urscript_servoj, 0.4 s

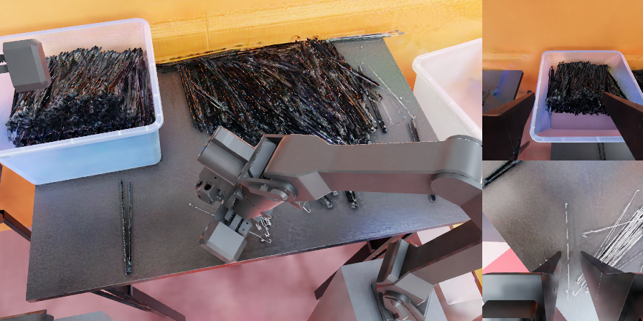R joints 53 80 43 -31 0 2, 179 -34 46, 24 30 -92, 78 -62 0, 23. L joints 0 71 74 -44 -1 0, 358 273 269, 75 2 -66, 2 -100 -1, 86. Camera -121 -2 708, 52 -8 -85, -18 -98 -1
servoj([0.9261, 1.3931, 0.7508, -0.5346, 0.0075, 0.0267]) # right
rq_move(186) # right
servoj([0.0006, 1.2401, 1.2867, -0.7620, -0.0197, -0.0068]) # left
rq_move(0) # left

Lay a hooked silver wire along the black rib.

servoj([0.9104, 1.3599, 0.7115, -0.5169, -0.0091, -0.0214]) # right
